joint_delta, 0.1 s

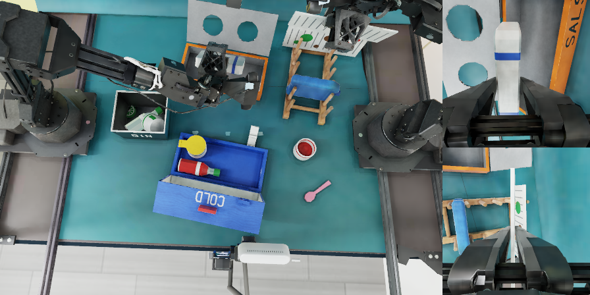R joints -28 -25 25 -16 65 -18, 185 -215 263, 41 25 -88, 91 -16 38, 4. L joints 0 20 13 57 59 -21, 146 19 114, 72 -20 -67, -66 10 -74, 26. Camera -277 6 836, 27 0 -96, 4 -100 1

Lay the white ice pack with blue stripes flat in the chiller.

R500500500500500500496 L512520515526484474483
